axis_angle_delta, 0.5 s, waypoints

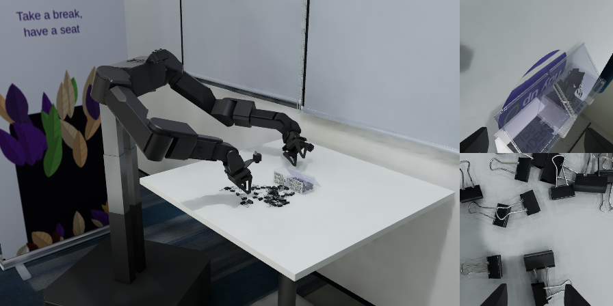R 483 -104 59, 31 28 -91, 70 -72 1, 34. L 598 263 58, 40 -72 -56, 62 -24 75, 60. Camera 987 -1670 802, -32 88 -34, 94 34 0

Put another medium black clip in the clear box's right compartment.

right position: -0.2 -0.3 -0.2; rotation: -0.91 0.36 0.19 0.3; gripper: 3.6
left position: 0.0 0.0 0.0; rotation: 0.69 -0.19 0.70 0.1; gripper: 6.1
